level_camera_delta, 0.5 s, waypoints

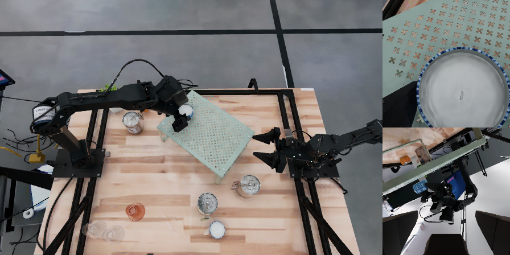R 224 718 264, -98 5 18, -19 -44 -88, 80. L -28 746 414, 58 78 22, 36 0 -93, 62. Camera 934, 0 91 42, 100 0 0

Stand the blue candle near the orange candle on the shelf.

R500500500 L500510501500500500458
